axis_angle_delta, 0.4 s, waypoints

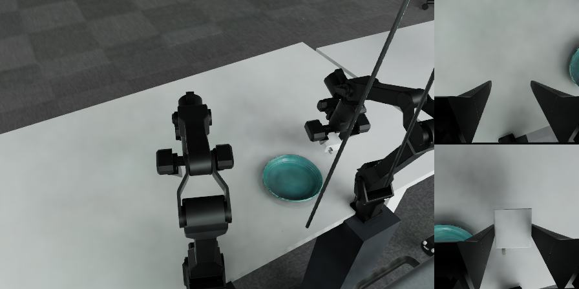R 223 -298 58, 23 -6 -97, -25 -97 0, 54. L 252 147 118, 22 -9 -97, -38 -93 0, 70. Camera -359 420 871, 63 -35 -70, -48 -88 0

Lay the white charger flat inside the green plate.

right position: -2.0 9.4 2.4; rotation: 0.00 0.01 1.00 25.2; gripper: 4.2
left rotation: 0.31 0.75 -0.59 0.1; gripper: 7.0
